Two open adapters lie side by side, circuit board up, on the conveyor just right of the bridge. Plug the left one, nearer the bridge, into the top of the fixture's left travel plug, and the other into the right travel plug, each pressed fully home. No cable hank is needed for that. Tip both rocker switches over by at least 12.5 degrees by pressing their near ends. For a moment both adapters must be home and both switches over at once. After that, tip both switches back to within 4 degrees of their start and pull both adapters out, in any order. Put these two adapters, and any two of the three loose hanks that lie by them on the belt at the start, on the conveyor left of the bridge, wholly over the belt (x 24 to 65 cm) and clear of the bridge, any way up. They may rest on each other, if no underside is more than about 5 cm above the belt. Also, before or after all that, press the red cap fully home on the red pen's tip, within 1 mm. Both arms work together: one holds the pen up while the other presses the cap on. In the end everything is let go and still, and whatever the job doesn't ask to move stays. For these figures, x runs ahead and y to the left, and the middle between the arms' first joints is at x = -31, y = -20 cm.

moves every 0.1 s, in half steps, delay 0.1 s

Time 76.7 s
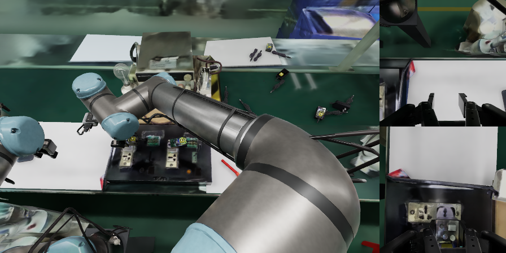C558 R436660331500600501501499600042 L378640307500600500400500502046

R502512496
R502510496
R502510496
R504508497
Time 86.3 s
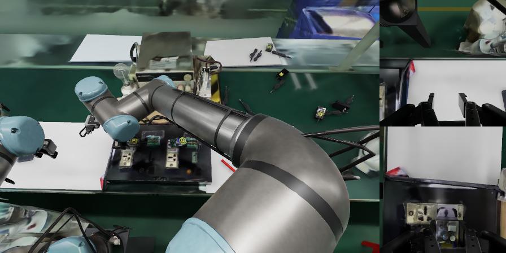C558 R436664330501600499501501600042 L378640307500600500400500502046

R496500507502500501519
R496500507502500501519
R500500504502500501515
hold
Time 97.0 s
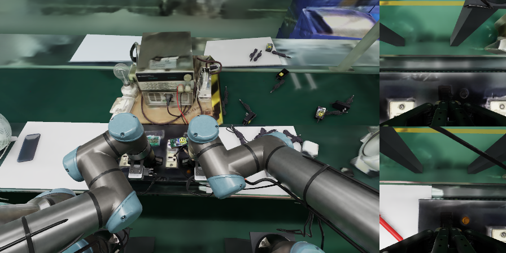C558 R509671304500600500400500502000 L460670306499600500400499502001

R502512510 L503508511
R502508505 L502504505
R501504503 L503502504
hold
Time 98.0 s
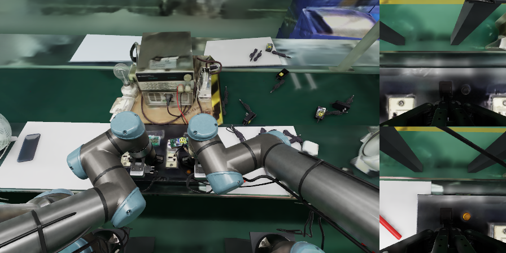C558 R509672306500600500400500502000 L460672308500600500400500503001

R501506498 L498504499
R501504498 L498506499
R500504500 L498506499
R500504500 L498506499
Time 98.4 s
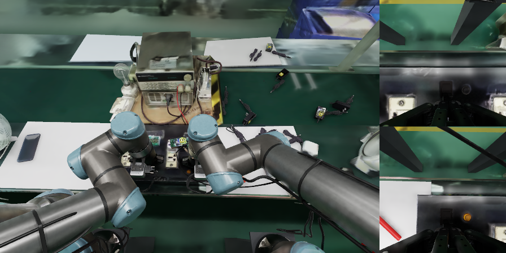C558 R509673306500600500400500502000 L460672308500600500400500503001

L498506499
R500504500 L498506499
L498506499
R500500500 L500500500
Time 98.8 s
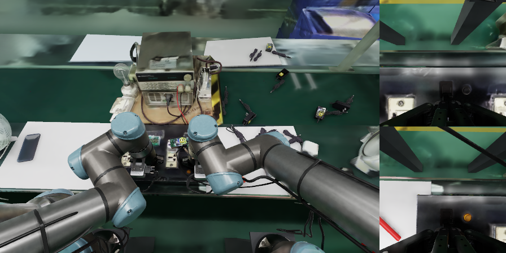C558 R509673306500600500400500502000 L460673308500600500400500503001

hold
R500498500
R501496498
R501494498
R500492500
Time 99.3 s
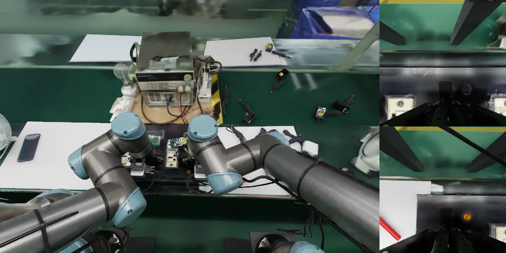C558 R509674306500600500400500502000 L460673308500600500400500503001

R500492500
R499492502
R498494504
R498494504
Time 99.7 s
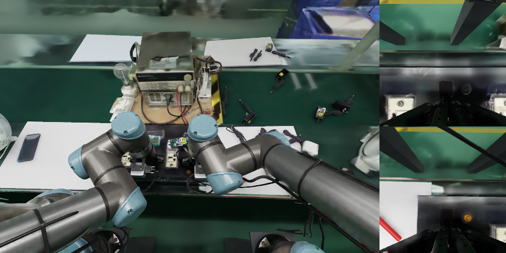C558 R509673306500600499400500502000 L460673308499600500400499503001

R498496504
R499496502
hold
hold
hold
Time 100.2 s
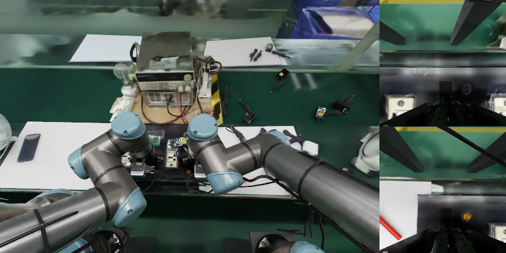C558 R509673306500600500400500502000 L460672308500600500400500503001

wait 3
L500502500
L500504500
L500504500
L498506499
L498506499
L498506499
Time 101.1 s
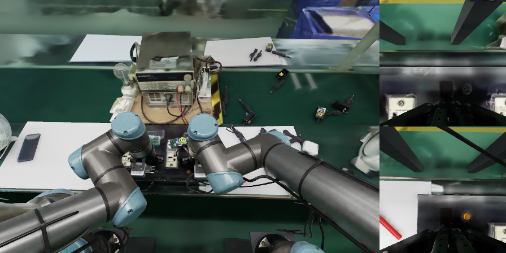C558 R509672306500600500400500502000 L460673308500600500400500503001

L498506499
L498506499
L498506499
L500500500
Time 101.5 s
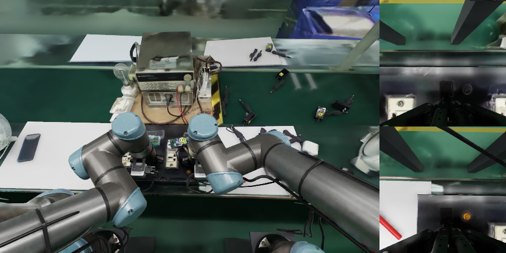C558 R509672306500600500400500502000 L461673308500600500400500503001

hold
L498498499
L498496499
L500494500
L501492503
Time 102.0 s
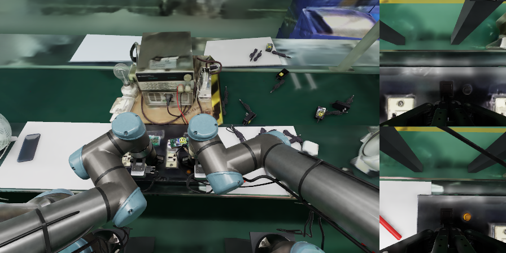C558 R509673306500600500400500502000 L460673308500600500400500503001

L501492503
L503494504
L501496503
hold
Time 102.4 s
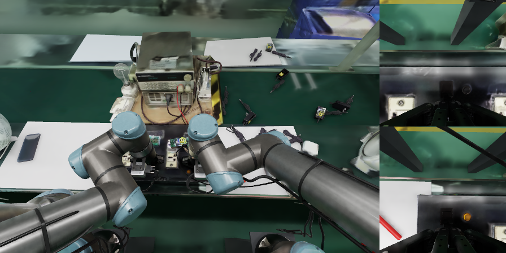C558 R509673306500600500400500502000 L460672308499600500400499503001

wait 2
R500486500 L500486500
R500472500 L500472500
R500430500 L500436500
R499392502 L500404500
R518360505502508501540 L496386503501492498540
R539338507502516501540 L490376506501484498540
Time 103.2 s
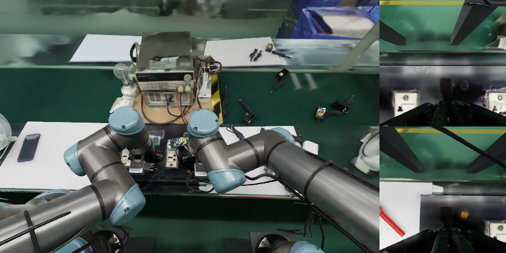C558 R509666306500600500400500502000 L461666309500600500400500503001

R587352515502534501540 L480400516501464498540
R630370519500550500540 L472426523500446500540
R668396524500564500540 L460454533500426500540
R693416528500574500540 L453474541500410500539
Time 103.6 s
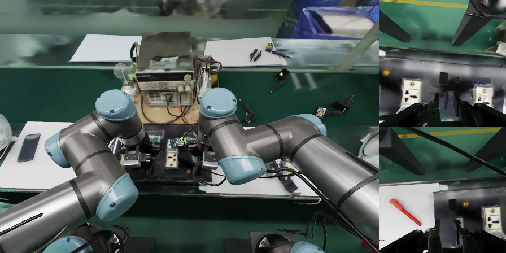C558 R518649307500600500401500514034 L459653310500600500400500490034

R709430530500580500540 L448488547500400500526
R718438530500582500540 L443496551500394500526
R720442529500584500537 L442500553500390500517
R722442530500584500524 L441500555500388500500
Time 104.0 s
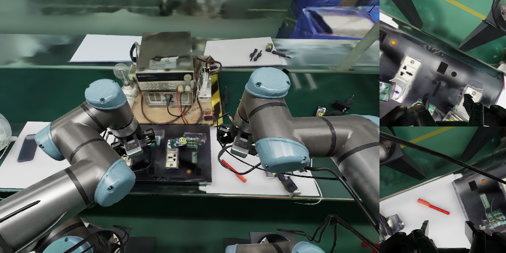C558 R542640311500600500410500545071 L453651315500600500412500452064

R722442530500584500510 L441500555500388500500
R724442531501584498508 L441500555498388499500
R724442531501584498500 L445502552499392497500
R725442529501584498500 L446502550501396498500
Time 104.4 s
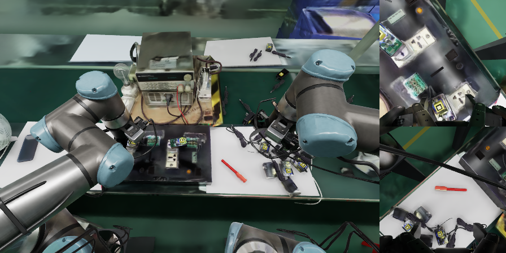C558 R569633315500600500431500573088 L446651322500600500443500418067

R725444529500584500500 L454502544501410498500
R725444529500584500500 L459502539500422500500
R726444530500584500500 L469502529500440500500
R726444530500586500500 L477502522500456500500
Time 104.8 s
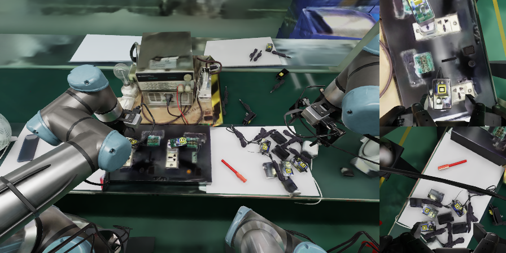C558 R595627319500600500460500592088 L440651327500600500478501402067

R720446529500582500500 L485502515500472500500
R711448529501580498500 L491502509500482500500
R686454524501570498500 L495502504500490500500
R663460521501562498500
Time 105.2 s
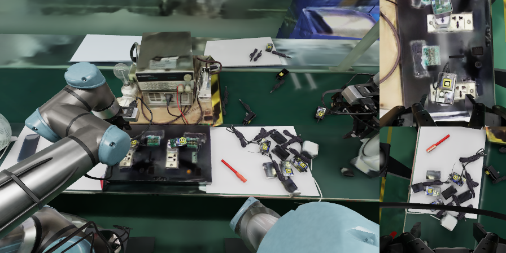C558 R621620323500600500494500600088 L438651329500600500493501400067

R626470515500546500500
R594476511500536500500
R560484507500522500500
R537490504500514500500
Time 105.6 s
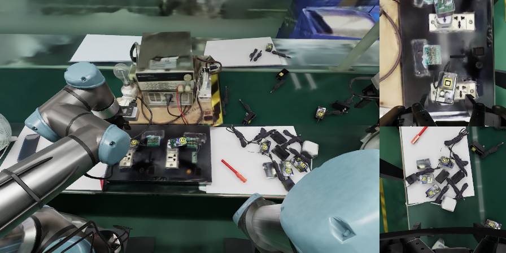C558 R638617325500600500515500599088 L437651330500600501495501400067

R520494501500508500500
R511496501
R506498501
R504498502
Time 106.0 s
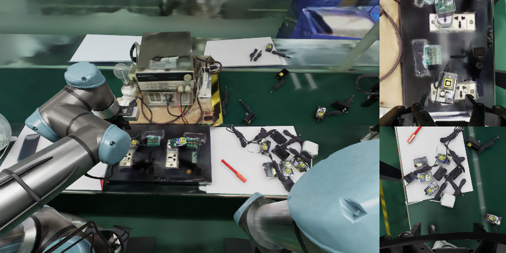C558 R641616326500600500519500598088 L438651330500600501495501400067

hold
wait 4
L497510501
L496520500
L495536502497498501500
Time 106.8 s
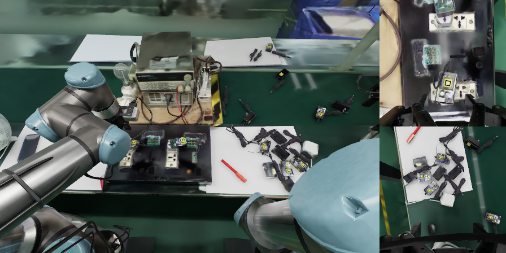C558 R641616326500600500520500598088 L437651330500600500495500400067

L493550501497496501500
L493558501
L496560500
L497552501
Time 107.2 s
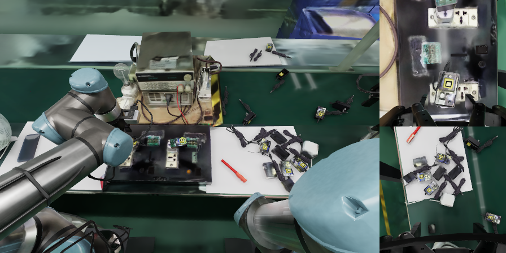C558 R641616326500600500520500598088 L437657330500600500495500400067

L497544501
L499530502
L500520500
L500512500
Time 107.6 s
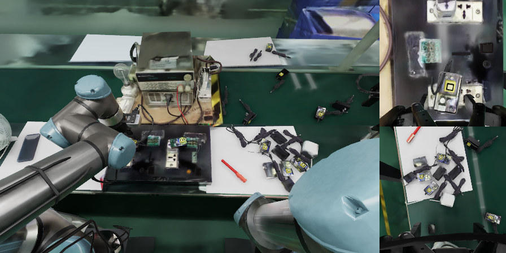C558 R641616326500600500520500598088 L436662330500600499496499400067

L500506500
hold
hold
L500500500500498500460
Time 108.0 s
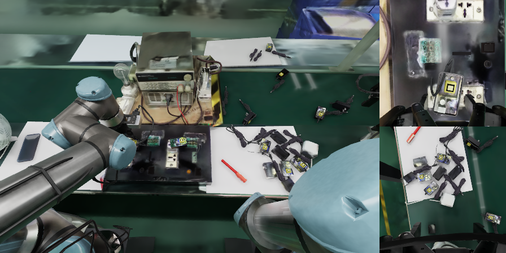C558 R641616326500600500520500598088 L436663330500600499496499400067

L500500500500498500460
L500500500500498500460
hold
L500500500500500500460
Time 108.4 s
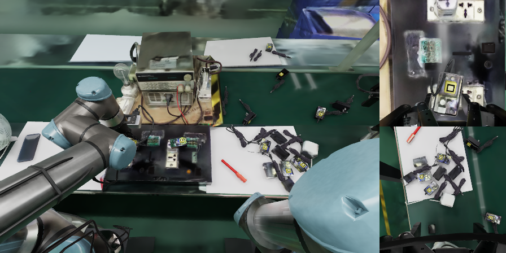C558 R641616326500600500520500598088 L436663330500600499497499400050

L500500500500500500460
L500500500500500500460
L500500500500500500460
hold
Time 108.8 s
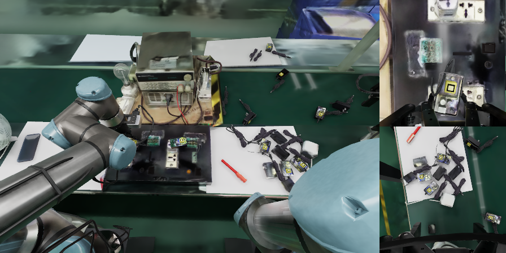C558 R641616326500600500520500598088 L436663330500600499497499400045

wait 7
L500498500
L500496500
L500490500
L500486500
L500482500
L500480500
L500480500
L500480500
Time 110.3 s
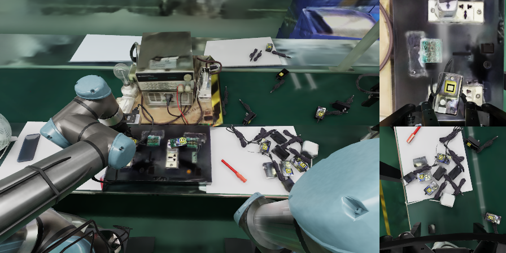C558 R641616326500600500520500598088 L436662330500600499497499400045

L500476500
L502472501
L502458501
L501444503
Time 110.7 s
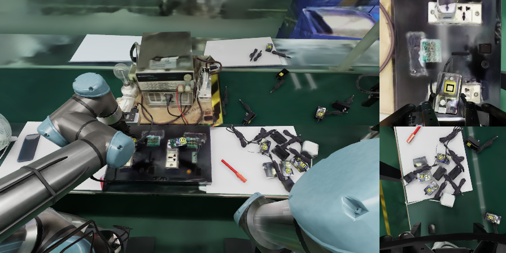C558 R641616326500600500520500598088 L436659330500600499497499400044

L495420504
L487400507
L451408519501502503490
L418422531502502505490
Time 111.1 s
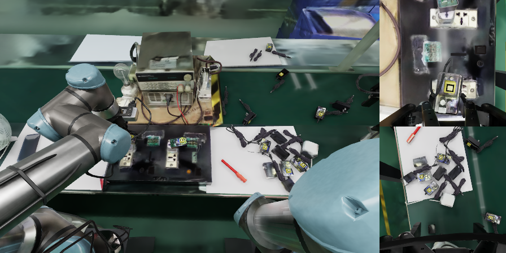C558 R641616326500600500520500598088 L436651330500600499497499400044

L371448547502502510490
L335468559501500514490
L309486570500500516490
L295496579502500517490
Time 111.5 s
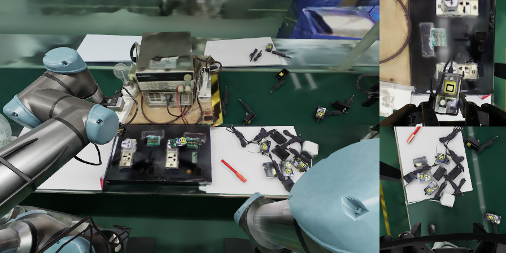C558 R641616326500600500520500598088 L422644335496600499497499400044

L289504589501500519490
L289512598501500519490
L294520610501500519490
L301528618500500518490
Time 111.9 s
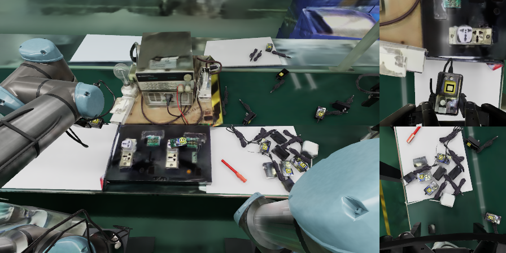C558 R641616326500600500520500598088 L398645345489599500497499400044

L309536629500502518490
L316544638500502516490
L321548645502502517490
L323552648502500517490
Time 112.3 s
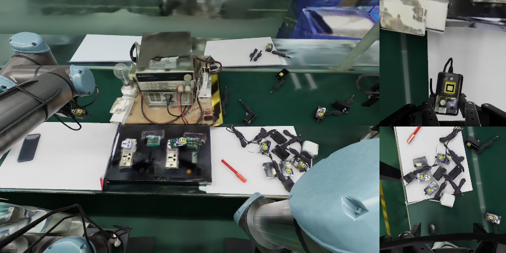C558 R641616326500600500520500598088 L375649360482598500497499400044

L328560649501500519490
L332566649501500519490
L357592628500500516490
L380614606500500513490
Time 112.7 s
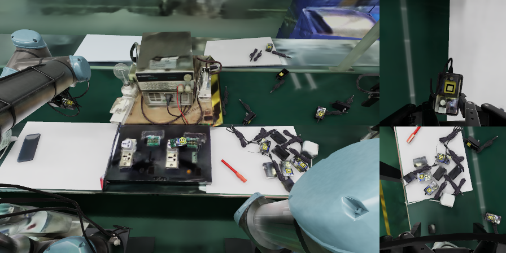C558 R641616326500600500520500598088 L355656378475597500498500400044

L419630572500500509490
L449640545
L471626525
L484608512
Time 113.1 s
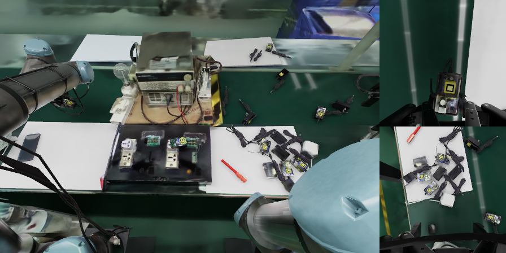C558 R641616326500600500520500598088 L343671388471596500498499400044

L494586503
L497566501
L498544499
L498526499
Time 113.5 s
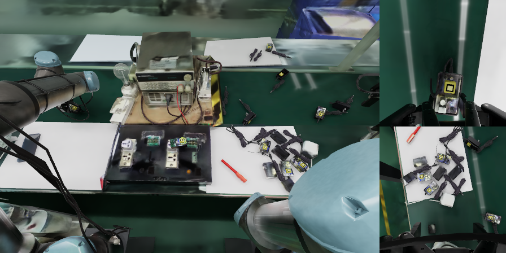C558 R641616326500600500520500598088 L342682389470595500498499400044

L498514499
L500506500
hold
hold
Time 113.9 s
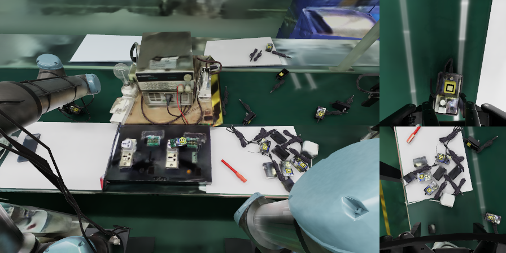C558 R641616326500600500520500598088 L342684389470595500498499400044

hold
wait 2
L500500500500500500523
L500500500500500500523
L500500500500500500523
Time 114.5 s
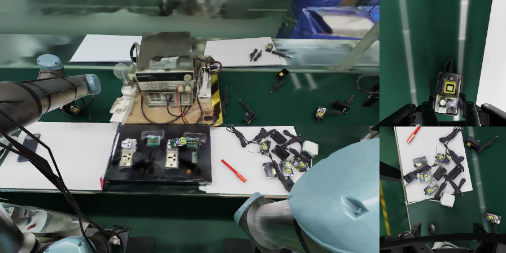C558 R641616326500600500520500598088 L342684389470595500498499400044

L500500500500500500523
L500500500500500500520
hold
hold
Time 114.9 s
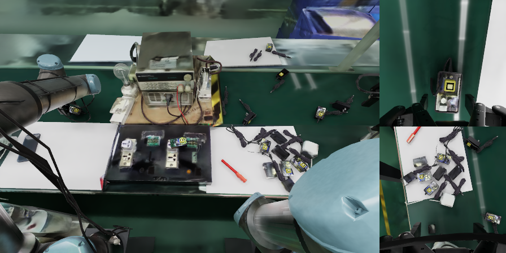C558 R641616326500600500520500598088 L342684389470595500498499400067

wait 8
L500486500
L500474500
L500434500
L498396504
L500358504
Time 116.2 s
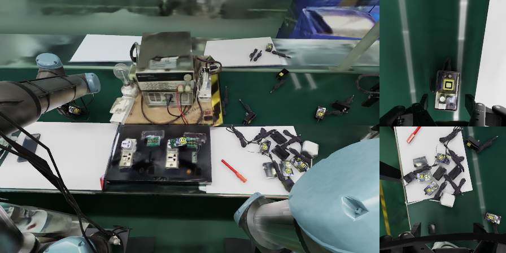C558 R641616326500600500520500598088 L342682388470595500498499400067

L501332503
L518338487501500498500
L536350471
L573384439501500494500
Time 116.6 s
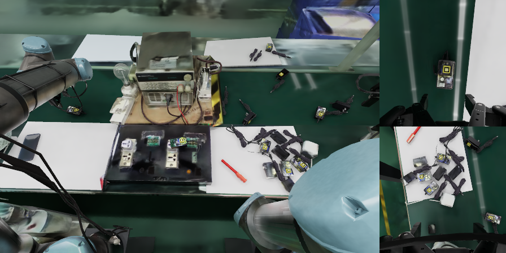C558 R641616326500600500520500598088 L343665388470595499498499400066

L603410412502500492500
L631434386501500489500
L648448371501500489500
L657456362501498489500
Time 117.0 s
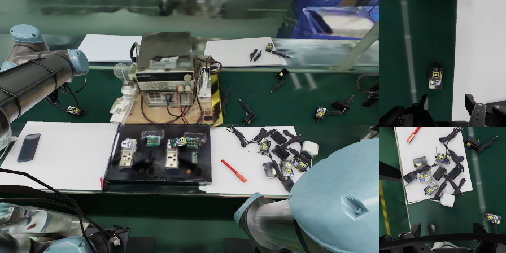C558 R641616326500600500520500598088 L354653379473596500497499400066

L665460357499498488500
L670464359499498488500
L674468364500498487500
L683472373500500487500
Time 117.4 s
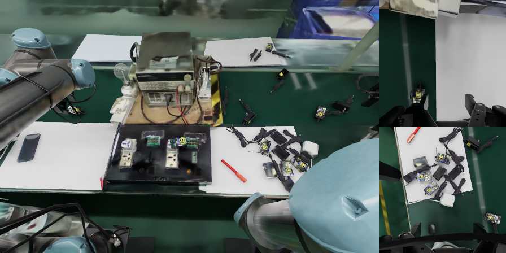C558 R641616326500600500520500598088 L373648363478597500498499400066

L689476383500500487500
L697482399500500487500
L704488411499498488500
L709492426499498488500
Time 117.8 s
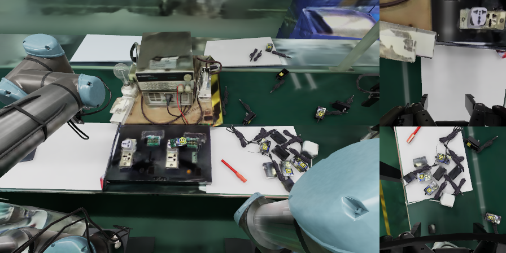C558 R641616326500600500520500598088 L396645349483599500498500400066

L714496435499498488500
L716498443499498488500
L718500448500500487500
L719502451500500487500
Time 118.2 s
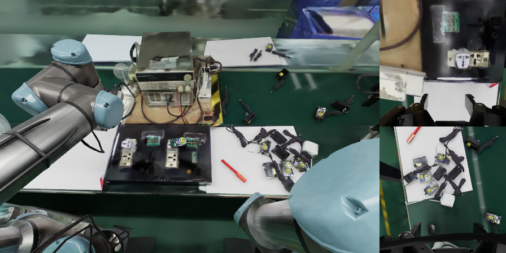C558 R641616326500600500520500598088 L421644341488599500499500400066

L719502451500500487500
L720502452499498488500
L720502452499498488500
L715502454499498488500
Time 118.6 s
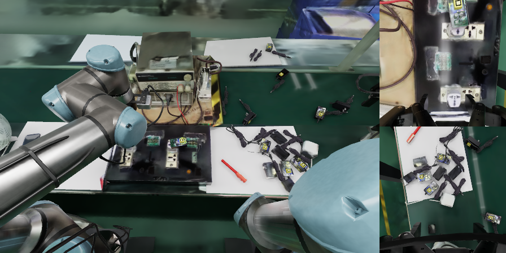C558 R641616326500600500520500598088 L448645336493600500499500400066

L713502457499498488500
L686518461501500489500
L661534466500500491500
L614560477501500494500
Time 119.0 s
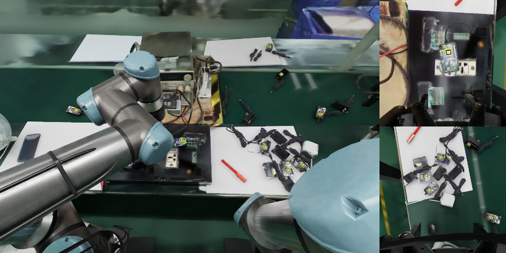C558 R641616326500600500520500598088 L472646331497600499499499400066

L574580485
L541586490
L522584493
L509570496
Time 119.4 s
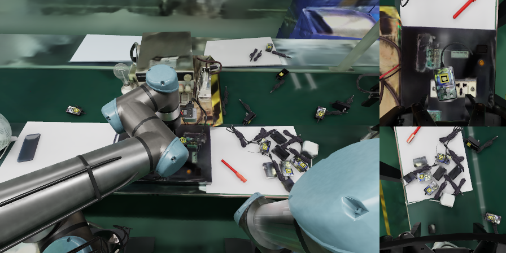C558 R641616326500600500520500598088 L483654329499600500499500400066

L504558497
L501540498
L501524498
L501514498
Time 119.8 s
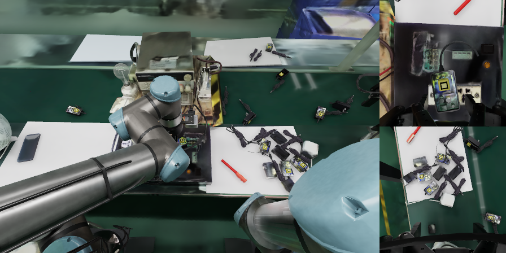C558 R641616326500600500520500598088 L484661328499600500499500400066

L501506498
hold
hold
L500500500498500499460
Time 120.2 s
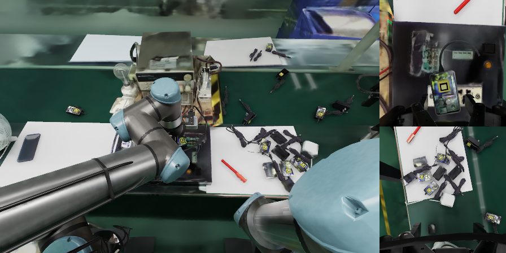C558 R641616326500600500520500598088 L484662328499600500499500400066

L500500500498500499460
L500500500500500500460
hold
L499498502500500500460
